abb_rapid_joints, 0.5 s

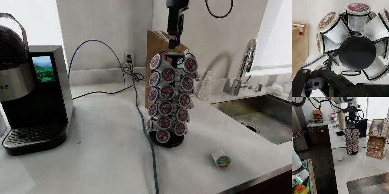R joints 5 15 6 -88 -2 103 -27, 633 104 358, -2 -1 -100, -60 80 1, 87. Camera 260 482 414, 74 -53 -41, -57 -82 3
MoveAbsJ [4.7,15.1,5.6,-87.9,-1.8,103.1,-26.7], vmax, fine, tool0;
g_MoveTo 87.4;

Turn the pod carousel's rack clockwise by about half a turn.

MoveAbsJ [4.4,14.2,5.5,-93.2,-1.7,108.5,-26.9], vmax, fine, tool0;
